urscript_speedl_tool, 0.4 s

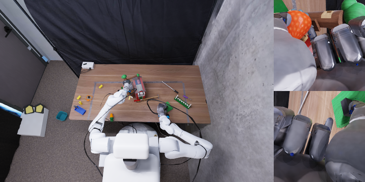R 267 1389 520, 73 50 47, 51 7 -86, 38, tips -59 -139 235, -56 -186 235, -28 -145 135, -6 -146 132, 13 -153 122. L -137 1216 670, -58 65 49, 54 -14 83, 34, tips -70 147 217, -73 194 220, -37 152 123, -16 154 122, 3 162 113. Camera 1455, -2 89 46, 100 2 0

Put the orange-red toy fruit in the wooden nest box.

speedl(in_tool([0.000, 0.000, 0.000, 0.00, 0.00, 0.00]), a=5) # right
rq_move(148) # right
set_thumb([0.000, 0.000, 0.000]) # right
set_index([0.000, 0.000, 0.000]) # right
set_middle([0.000, 0.000, 0.000]) # right
set_ring([0.000, 0.000, 0.000]) # right
set_little([0.000, 0.000, 0.000]) # right
speedl(in_tool([-0.023, 0.004, 0.028, 0.00, -0.02, -0.02]), a=5) # left
rq_move(255) # left
set_thumb([0.000, 0.000, 0.000]) # left
set_index([0.000, 0.000, 0.000]) # left
set_middle([0.000, 0.000, 0.000]) # left
set_ring([0.000, 0.000, 0.000]) # left
set_little([0.000, 0.000, 0.000]) # left
